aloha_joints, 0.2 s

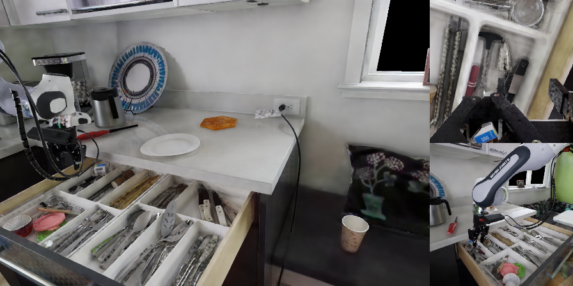R joints 36 17 1 -120 12 138 0, 454 376 -34, -7 14 -99, -45 88 16, 54. Camera 100 -607 402, 73 56 -39, 59 -80 -6
[0.630, 0.293, 0.016, -2.090, 0.209, 2.414, -0.001, 0.61]

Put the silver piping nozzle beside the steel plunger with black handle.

[0.645, 0.237, -0.003, -2.129, 0.164, 2.403, 0.048, 1.00]
